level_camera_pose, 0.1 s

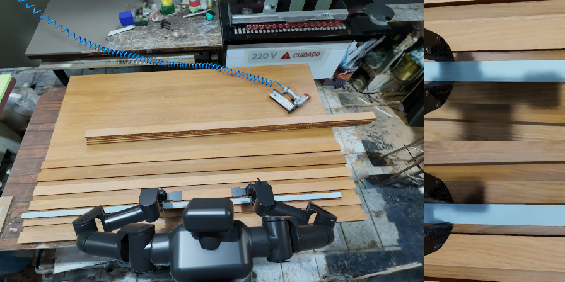R 216 1370 403, -1 100 5, -7 -5 100, 29. L -282 1369 371, -1 100 4, 6 4 -100, 29. Camera 1424, 0 87 50, 100 0 0
R554843351499600505493495600029 L430842343499600504506504400029

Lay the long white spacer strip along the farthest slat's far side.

R554842360499600508494492599023 L429841352499600508506508401018
